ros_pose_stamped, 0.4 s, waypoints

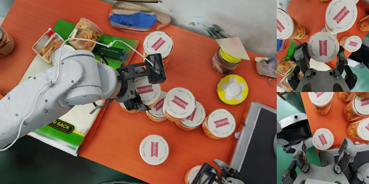R 249 -176 115, 22 51 -83, 92 -39 1, 109. L 449 39 167, 22 -51 -83, -92 -39 -1, 89. Camera 230 9 936, 27 5 -96, 20 -98 0
right_pose: {position: {x: 0.2489, y: -0.1762, z: 0.1145}, orientation: {x: -0.797, y: -0.529, z: -0.245, w: 0.157}}
right_gripper: {position: 0.1087}
left_pose: {position: {x: 0.4488, y: 0.0392, z: 0.1669}, orientation: {x: 0.796, y: -0.529, z: 0.246, w: 0.159}}
left_gripper: {position: 0.0889}

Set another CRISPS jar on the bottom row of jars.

right_pose: {position: {x: 0.2484, y: -0.1753, z: 0.0704}, orientation: {x: -0.798, y: -0.528, z: -0.244, w: 0.160}}
right_gripper: {position: 0.1095}
left_pose: {position: {x: 0.4461, y: 0.0340, z: 0.1488}, orientation: {x: 0.797, y: -0.530, z: 0.242, w: 0.162}}
left_gripper: {position: 0.0541}
